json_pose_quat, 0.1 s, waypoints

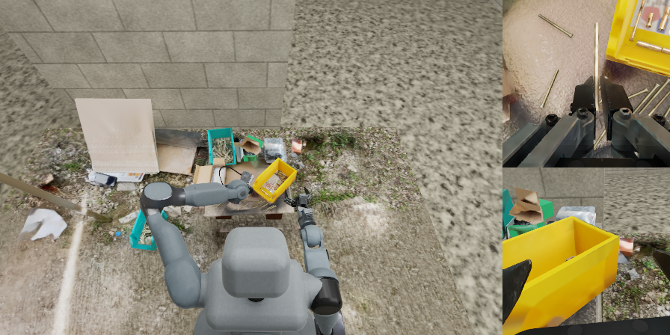R 543 -209 179, 96 15 -25, 16 -99 1, 101. L 572 45 134, 51 -12 -85, -40 -91 -11, 6. Camera -112 3 1416, 54 1 -84, 1 -100 -1
{"right": {"position": [0.543, -0.209, 0.179], "rotation": [0.042, -0.788, -0.067, -0.611], "gripper": 0.101}, "left": {"position": [0.572, 0.045, 0.134], "rotation": [0.000, 0.939, -0.212, 0.271], "gripper": 0.006}}

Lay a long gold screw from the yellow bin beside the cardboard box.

{"left": {"position": [0.557, 0.070, 0.112], "rotation": [0.000, 0.946, -0.185, 0.268], "gripper": 0.000}}
